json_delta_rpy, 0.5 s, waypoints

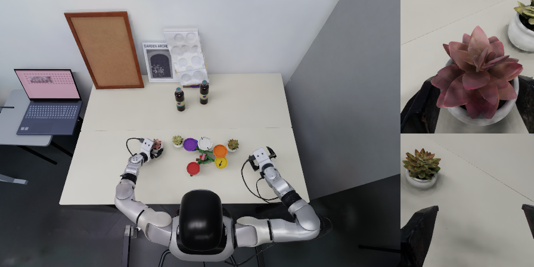R 338 -251 142, 83 12 -54, 37 -85 38, 82. L 399 246 37, 74 -43 -52, -50 -87 0, 61. Camera -9 14 1030, 44 1 -90, 3 -100 1

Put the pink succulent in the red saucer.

{"right": {"position": {"x": -0.1, "y": -0.1, "z": -0.2}, "grip": 1.00}, "left": {"position": {"x": 1.6, "y": -2.6, "z": 21.2}, "rotation": {"roll": -1.3, "pitch": -0.4, "yaw": 0.3}, "grip": 0.25}}
